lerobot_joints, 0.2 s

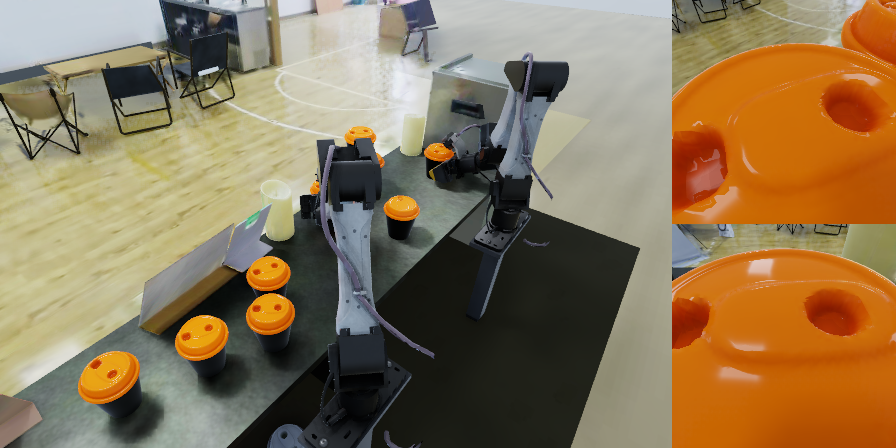R joints -53 95 14 39 -47 -33, 267 -457 31, 89 4 -46, 4 -100 -1, 70. L joints -45 127 65 35 -2 -2, 403 -80 37, 66 -60 -46, -67 -74 0, 93. Camera -196 606 663, 51 -61 -61, -77 -64 0
{"right_j1.pos": -52.6, "right_j2.pos": 94.8, "right_j3.pos": 13.8, "right_j4.pos": 38.6, "right_j5.pos": -46.9, "right_j6.pos": -33.1, "right_grip.pos": 75, "left_j1.pos": -44.9, "left_j2.pos": 127.2, "left_j3.pos": 64.9, "left_j4.pos": 35.1, "left_j5.pos": -2.3, "left_j6.pos": -1.6, "left_grip.pos": 99}

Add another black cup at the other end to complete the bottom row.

{"right_j1.pos": -52.6, "right_j2.pos": 94.7, "right_j3.pos": 13.8, "right_j4.pos": 38.4, "right_j5.pos": -46.9, "right_j6.pos": -33.1, "right_grip.pos": 74, "left_j1.pos": -44.9, "left_j2.pos": 127.1, "left_j3.pos": 64.6, "left_j4.pos": 35.1, "left_j5.pos": -2.3, "left_j6.pos": -1.6, "left_grip.pos": 100}
